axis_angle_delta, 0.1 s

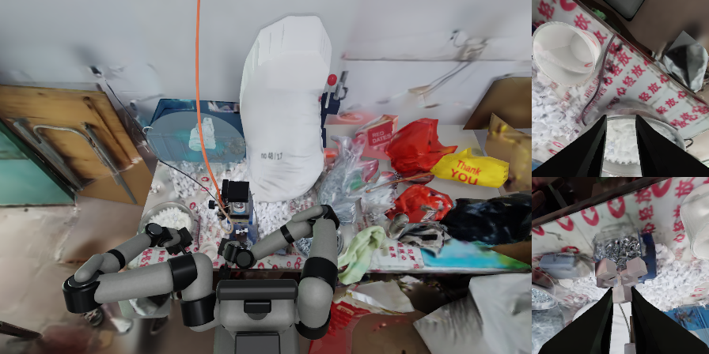R 272 82 149, 38 -14 -92, 33 94 0, 18. L 285 301 147, 9 -4 -100, -57 81 -8, 30. Camera -156 1 1302, 56 -3 -83, -2 -100 3

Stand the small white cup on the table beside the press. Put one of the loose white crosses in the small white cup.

right position: 0.9 6.4 -0.2; rotation: 0.22 0.70 0.68 3.7; gripper: 0.4
left position: 2.1 5.4 1.8; rotation: 0.26 -0.16 -0.95 8.2; gripper: 3.2
